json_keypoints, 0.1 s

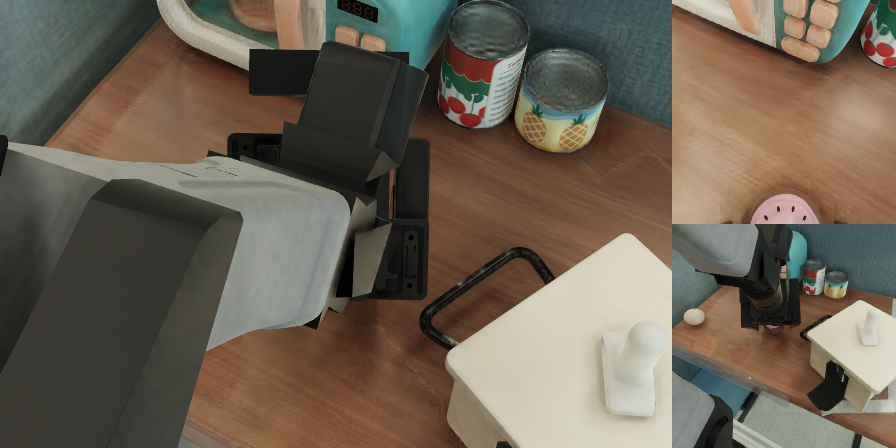R 290 62 20, 55 28 -79, 46 -89 0, 74. Camera -14 -110 609, 49 26 -83, 48 -88 0
{"arm": {"points": [224.6, 28.0, 114.7, 268.9, 103.9, 20.5, 311.9, 20.2, 20.2]}}

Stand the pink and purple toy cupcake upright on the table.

{"arm": {"points": [219.8, 25.2, 142.9, 264.9, 101.0, 49.1, 307.6, 17.8, 49.0]}}
